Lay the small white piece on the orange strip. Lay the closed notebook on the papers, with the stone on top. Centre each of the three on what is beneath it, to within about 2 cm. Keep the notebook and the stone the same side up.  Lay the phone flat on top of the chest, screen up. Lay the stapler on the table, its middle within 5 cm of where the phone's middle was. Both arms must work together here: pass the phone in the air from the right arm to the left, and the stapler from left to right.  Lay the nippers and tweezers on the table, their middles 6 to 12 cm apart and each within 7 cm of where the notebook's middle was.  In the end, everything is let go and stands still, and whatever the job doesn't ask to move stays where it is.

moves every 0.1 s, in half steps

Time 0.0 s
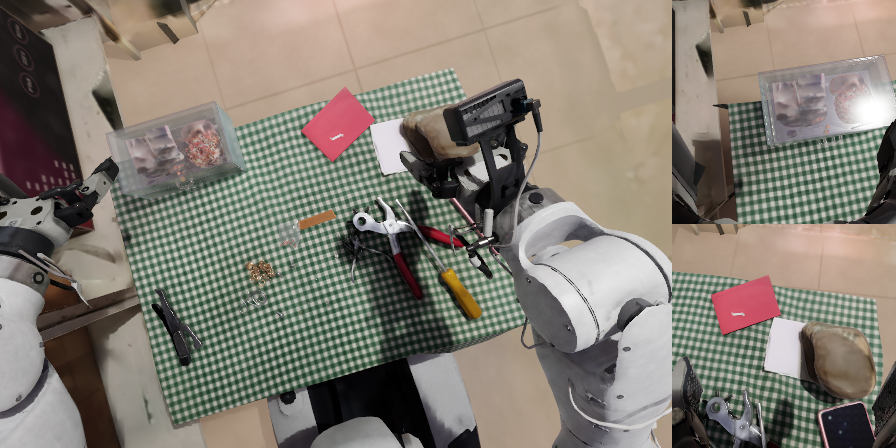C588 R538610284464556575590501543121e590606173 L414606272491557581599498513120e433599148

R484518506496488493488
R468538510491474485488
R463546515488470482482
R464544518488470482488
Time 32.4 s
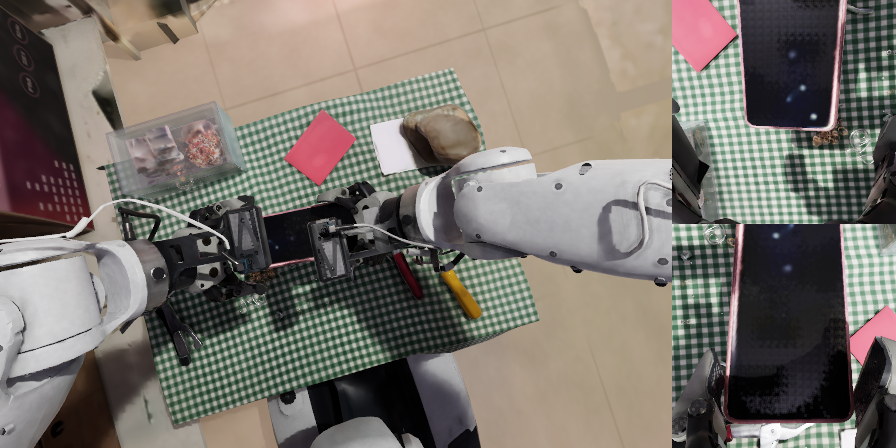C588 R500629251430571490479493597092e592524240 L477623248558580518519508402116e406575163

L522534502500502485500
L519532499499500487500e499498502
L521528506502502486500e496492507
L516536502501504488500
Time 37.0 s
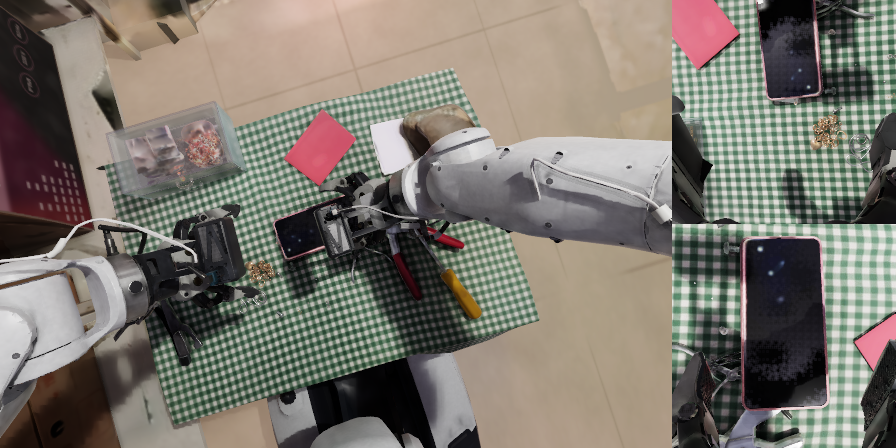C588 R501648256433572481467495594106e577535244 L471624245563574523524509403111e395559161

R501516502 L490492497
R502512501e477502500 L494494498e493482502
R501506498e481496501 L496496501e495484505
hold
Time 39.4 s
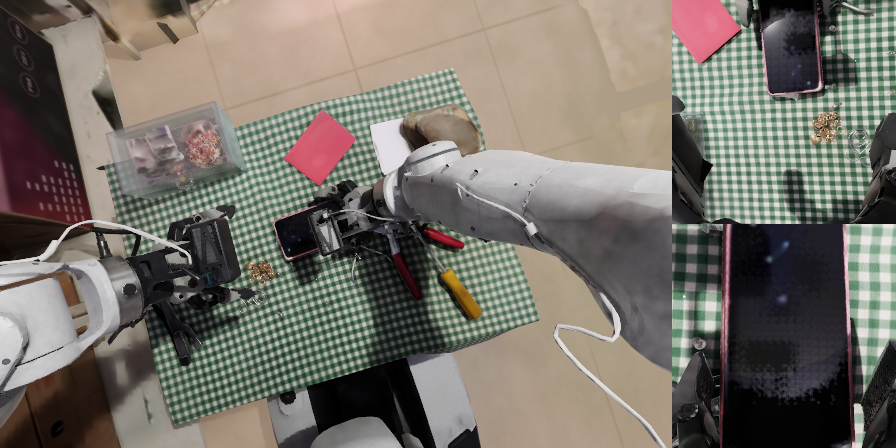C588 R498664255434572478466496594106e561547243 L470623245563574523525509404111e394557161

R501506496
hold
R501502496
R501502496
R501502496
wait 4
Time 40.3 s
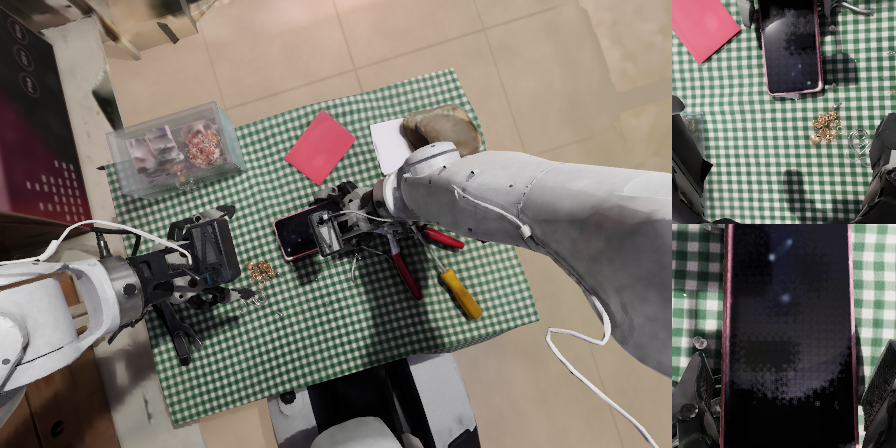C588 R498665254434572478465497594106e560547242 L470623245563574523525509404111e394557161

R500502500500500500460
R500500500500500500460
R500500500502500499460
R500500500502500499460
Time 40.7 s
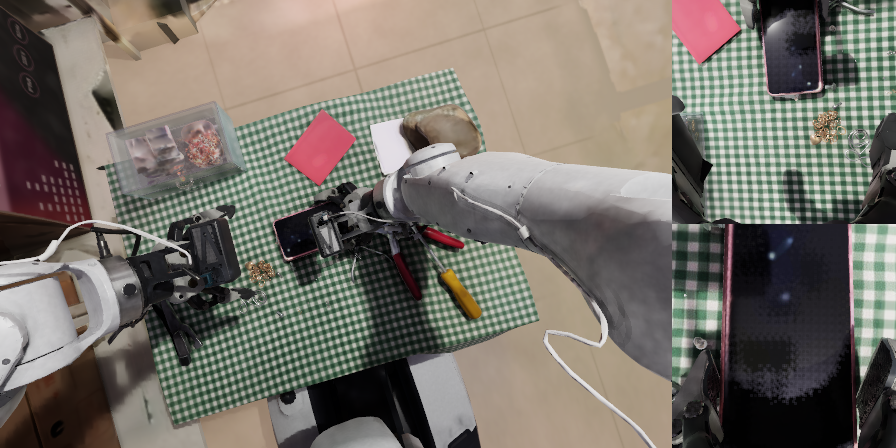C588 R498665254434572479465496594098e560546242 L470623245563574523525509404111e394557161

R500500500500500500460
R500480500
R498460499
R491430502501504504490
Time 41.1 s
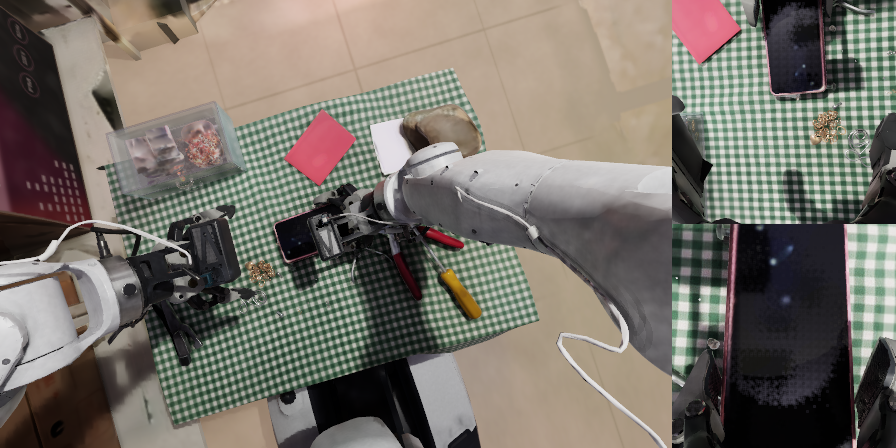C588 R498662253434572477465497594096e560543243 L470623245563574523525509404111e394557161

R487410503500506506460
R482400499500508508460
R480398499502508509460
R480398497502508509460
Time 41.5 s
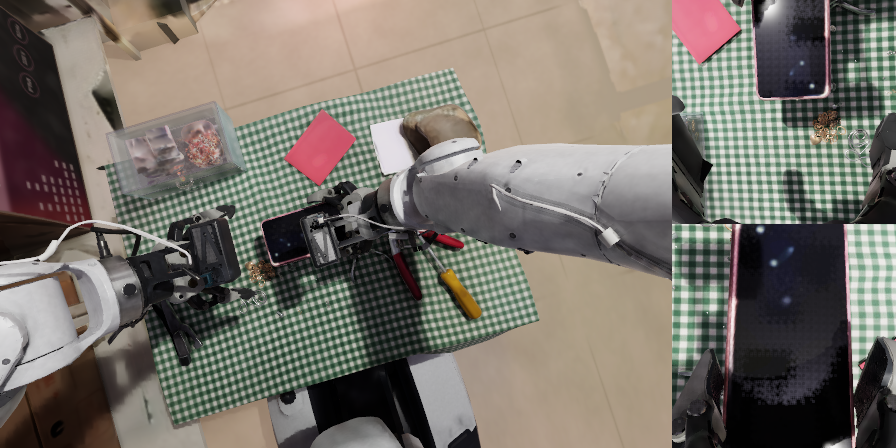C588 R496642252430569481470496595094e564527243 L470623245563574523525509404111e394557161

R480398497500508508490
R485436500500506506490e531458494
R493474502e521486499
R499496502
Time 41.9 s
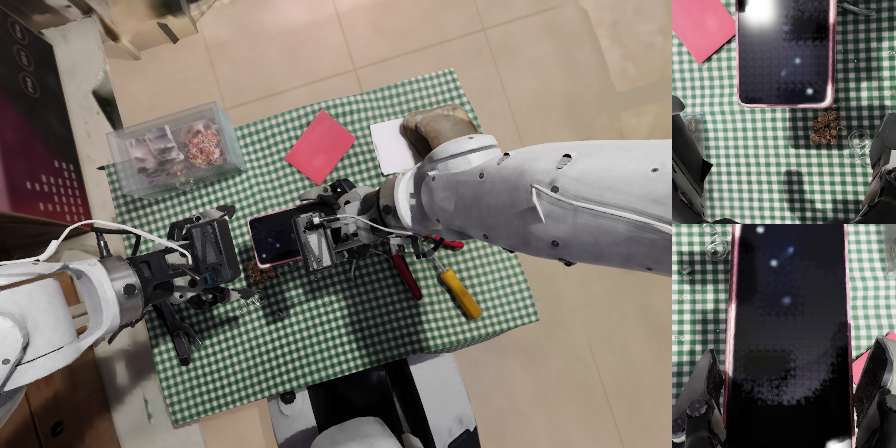C588 R494632252428567483473495596094e568519242 L470623245563574523525509404111e394557161

R498496501
R498496501
R498496501
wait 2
L521516507501500498500
L540534513501502496500
L532530504
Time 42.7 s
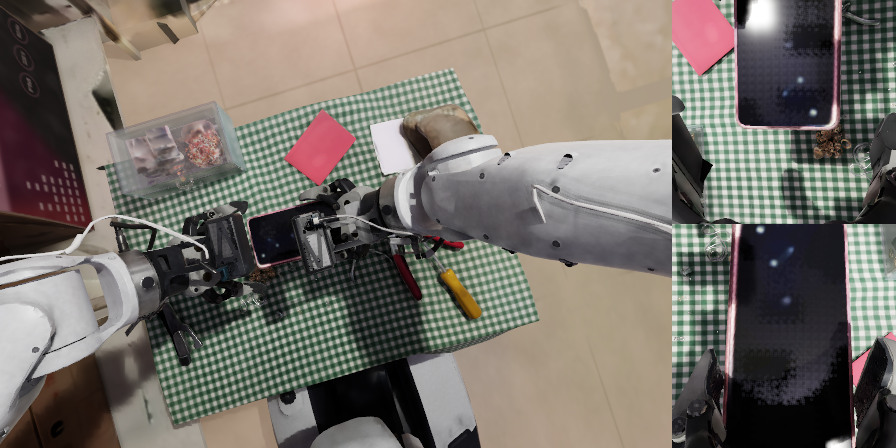C588 R494632252427567483473495596094e569519242 L474625247564573524524510404111e396559163

L526528505499502496500
L528526511
L531530506499500496500
L518518503
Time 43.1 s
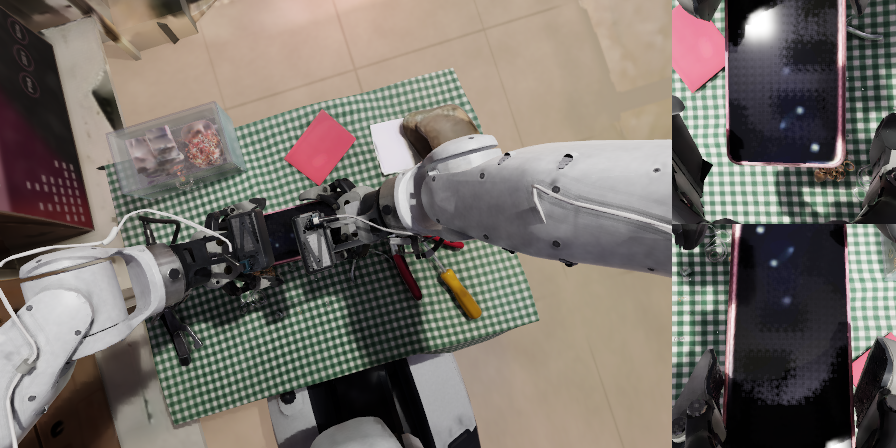C588 R494632252427567483473495596094e569519242 L479630248566571523524510403111e399563166

L512518501499500498500
L515516504
L516516502501502498500e509500515
L514514502e507498514
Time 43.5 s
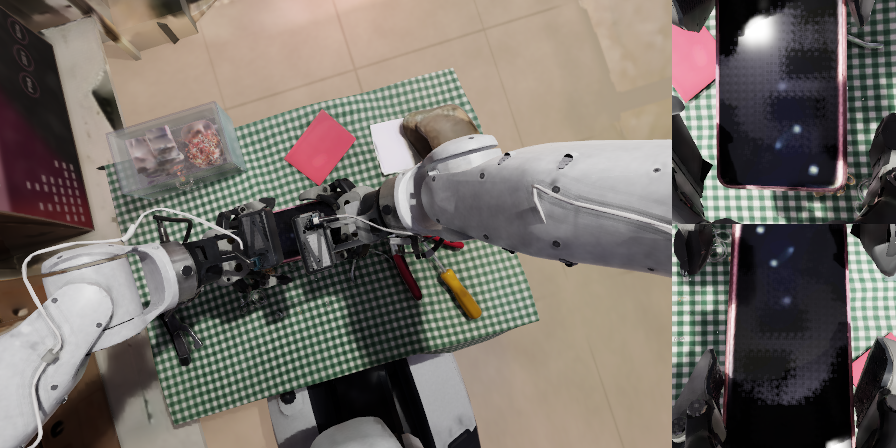C588 R494632252427567483473495596094e569519242 L483633249568570523523509403111e401564168

L509512504
L511510505501500498500
L511510505
L508512502
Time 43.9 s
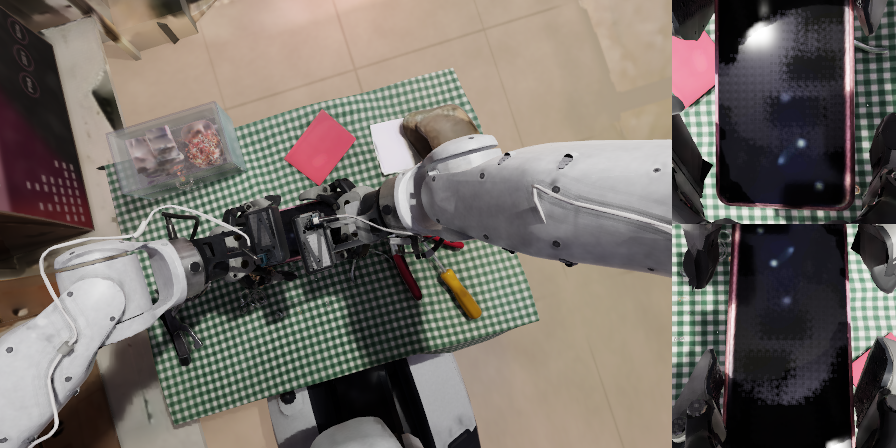C588 R494632252427567483473495596094e569519242 L484635250568569523523509403111e402565170

L506508500498500499460
L502506499498500499460
L503504497498500499460
L503502497500500500460
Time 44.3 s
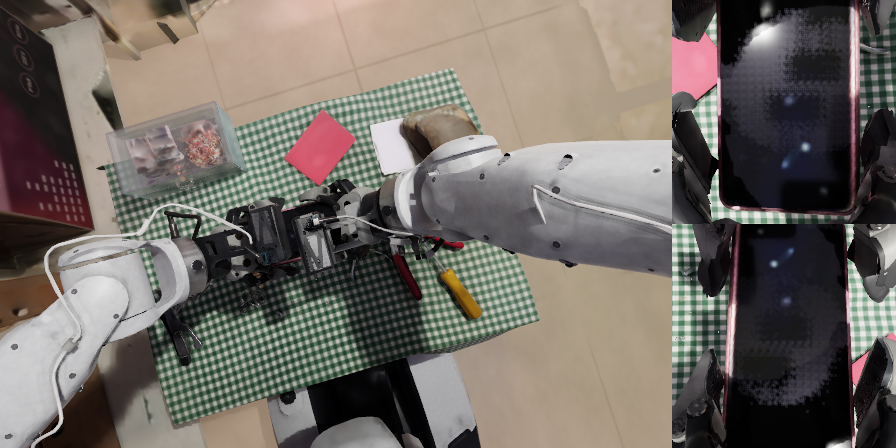C588 R494632251427567483473495596094e569519242 L485635250568569523524509403100e403565170

L503502497500502500460
L503502497
L503502497
hold
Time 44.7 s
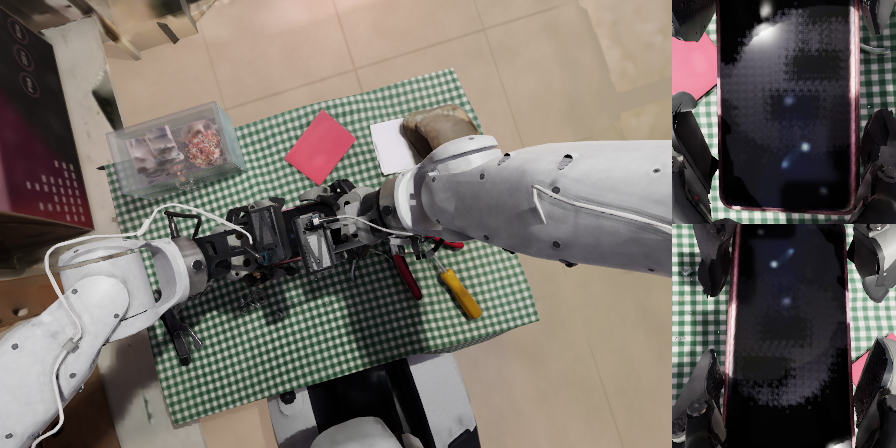C588 R494632251427567483473495596094e569519242 L485635250568569523523509403099e403565170

hold
hold
L501502498498500499514
L501502498498500499511
L501500498500500500510
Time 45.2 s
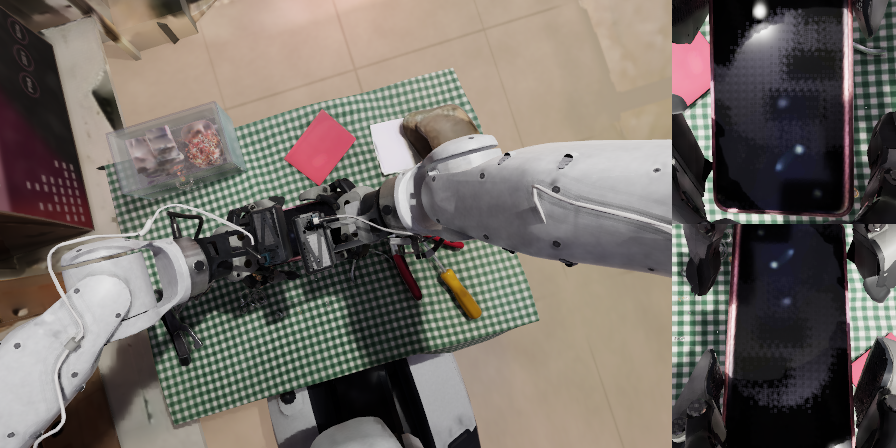C588 R494632252427567483473495596094e569519242 L485635250569569522523508403109e403565170

hold
hold
L497500503
hold
L515490506505500489500
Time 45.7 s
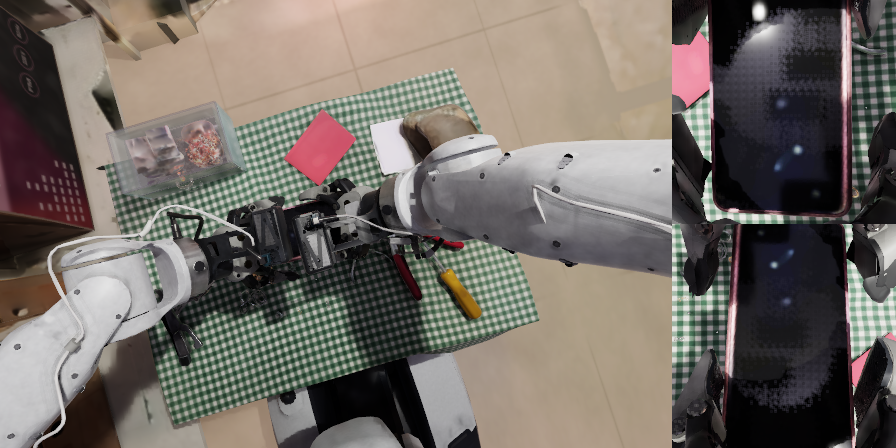C588 R493632252427567483473495596094e569519242 L486635250570568523523509403110e403565170

L532480511508502477500
L523486508506502483460
L505496503502500494460
L500498500500500500460
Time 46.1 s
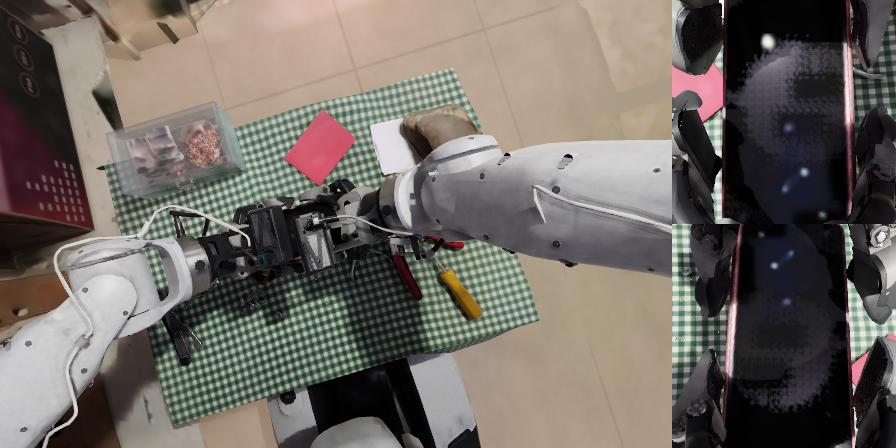C588 R494632251427567483473495596094e569519242 L489633251575561525523510403094e404567170

L502498499500500500460
L502498499500500500460
L502498499500500500460
hold
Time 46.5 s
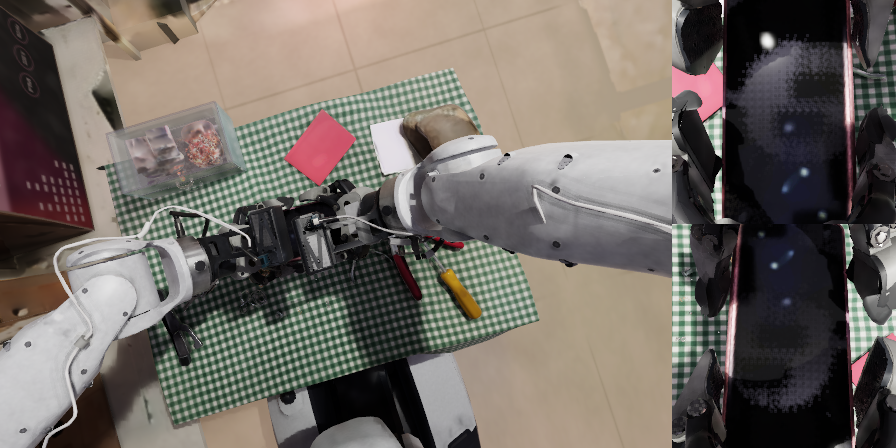C588 R494632251427567483473495596093e569519242 L489633251575562525523510403094e404567170

hold
hold
hold
R499500502500500500519
R499500502500500500519
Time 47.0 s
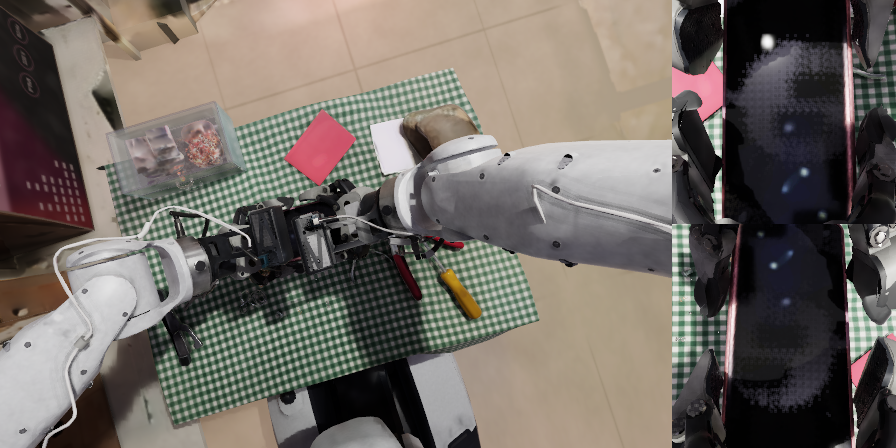C588 R493632252427566483473495596101e569519242 L489633251575561525523510403094e404567170

R500500500500500500517
R502502492
R502502492 L497500503
R502502494 L497500503
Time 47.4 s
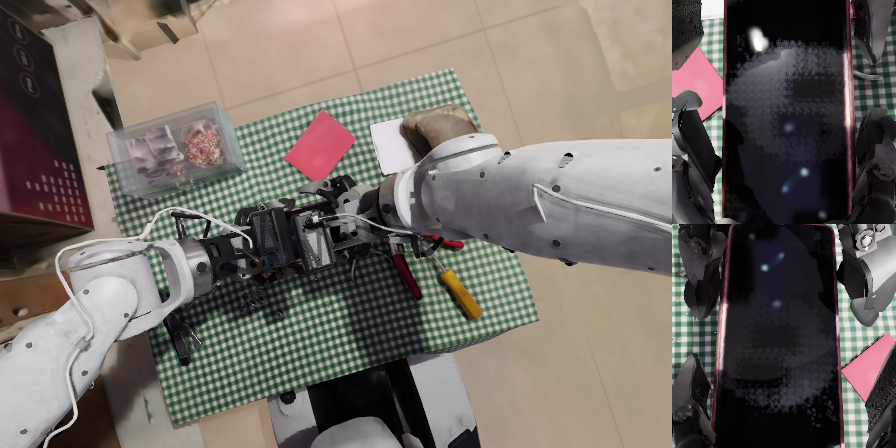C588 R493632252427566484474494596111e569519242 L489633251575561524523510403094e404567170

R501502496
R522482504
R543460509
R535466515
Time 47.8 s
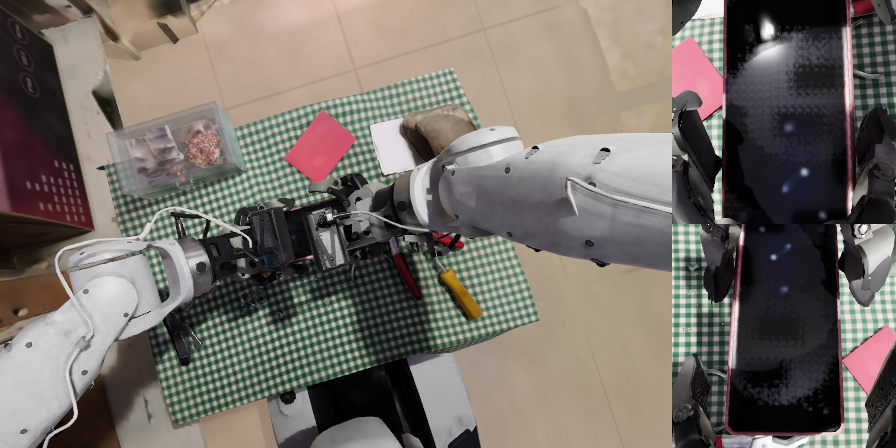C588 R497628252427566483473495596111e572516241 L489633251575562524523510403094e404567170

R532484521500510494500 L475498516
R537496526496516491500 L449498530
R543498534497518489500 L429498542
R531498525498512493500 L451498531
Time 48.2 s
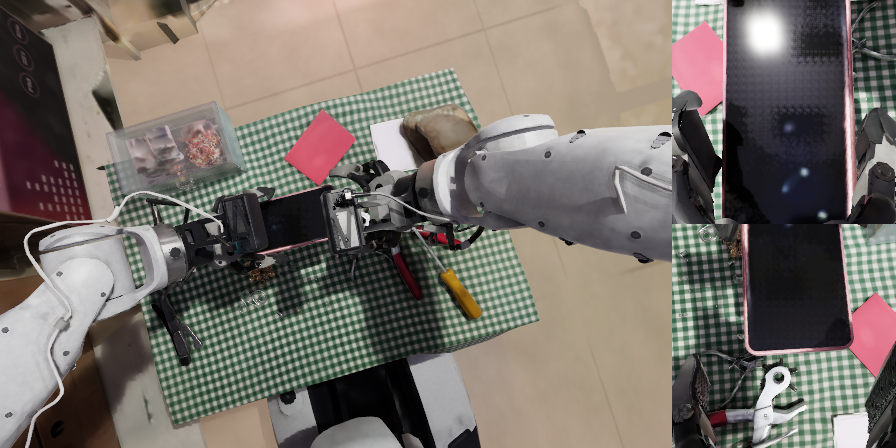C588 R504626257429570488482498598111e576512240 L480633256575561524523510403094e404565171

R527504524498514493500e523496498 L453498531e499478518
R532510529497520489500e525500498 L446496531e502474523
R535510534497522489500 L428498539
R521504522498514493500 L449500528
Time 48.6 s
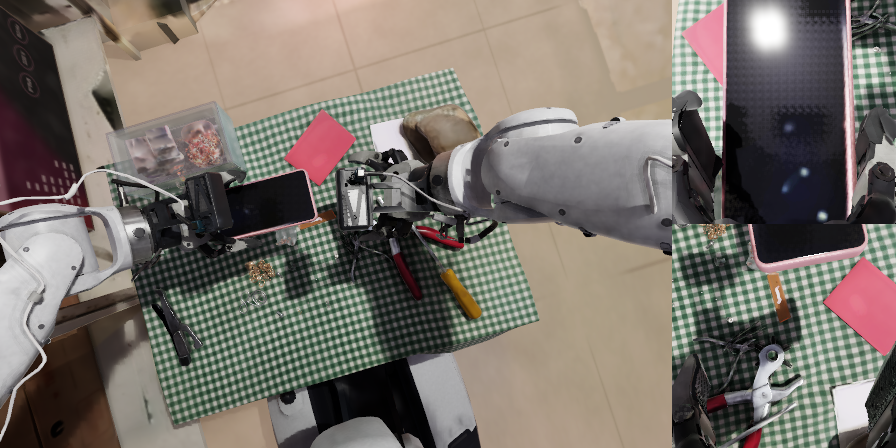C588 R510628262433574495494501600111e579511239 L470632261575561524523510403094e404562175

R527508524498516491500 L453500529
R533510531497520489500 L446498531
R538512535495522488500 L430498540e517474538
R524508525498514493500 L451498529e512472532
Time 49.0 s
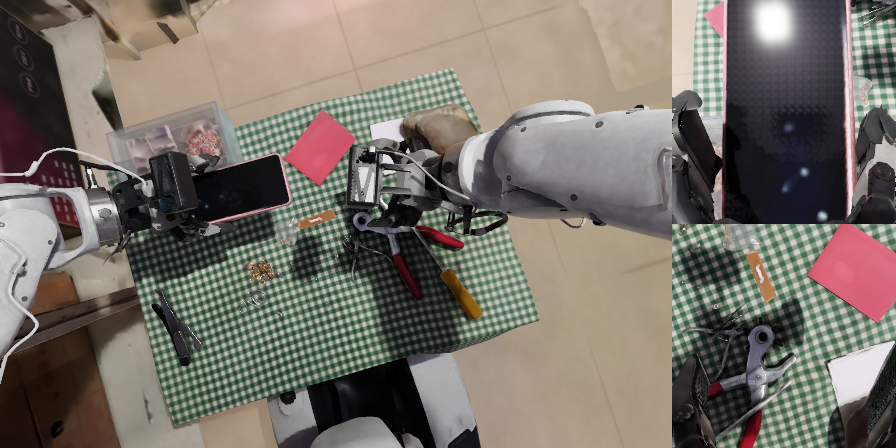C588 R515629267437578500506504600111e580510239 L461632267576560524523510403094e406560179

R526508525498514491500 L449502528
R533510531497520489500 L444500533
R538510537495522488500 L430498540
R526508525498514493500e515504500 L449498528
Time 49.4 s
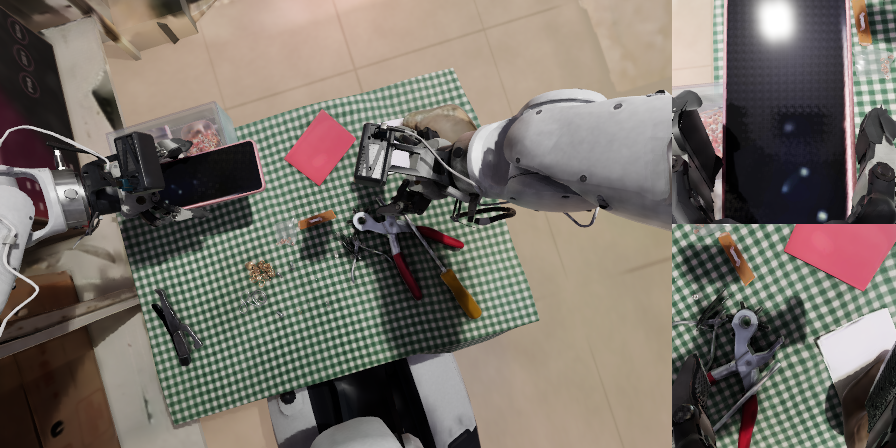C588 R521631273443582506519506598111e581510239 L449632273576561524522510403094e413558187

R528508528498516491505e515504500 L449502528499494502490
R533512531495522488505 L442504532499490502490e582516550
R536512536495522488500 L433504536502484507490
R522508520498512493500 L454504519502490509490
